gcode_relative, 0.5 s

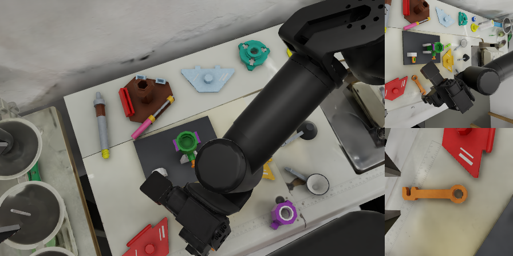R 160 0 51, -20 -9 -98, 46 -89 -2, 45. L 318 225 336, -6 -71 -70, -100 8 0, 107. Camera 148 47 799, 32 -14 -94, -39 -92 0

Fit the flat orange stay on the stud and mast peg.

T1 G91 G1 X-2.2 Y-1.2 Z-15.6 A-0.1 B0.0 C0.0 S44.3
